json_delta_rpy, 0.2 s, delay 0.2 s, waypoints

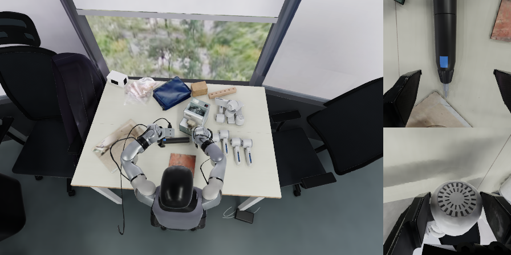R 391 -154 57, 27 -41 -87, 96 10 26, 55. L 347 122 90, 16 -19 -97, -98 -13 -14, 78. Camera -177 -44 1176, 49 1 -87, 6 -100 2

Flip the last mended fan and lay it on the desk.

{"right": {"position": {"x": -0.4, "y": -1.7, "z": -3.5}, "rotation": {"roll": 0.2, "pitch": 0.7, "yaw": -1.4}, "grip": 0.19}, "left": {"position": {"x": 0.2, "y": -0.9, "z": -0.7}, "rotation": {"roll": 0.0, "pitch": 0.5, "yaw": 0.1}}}
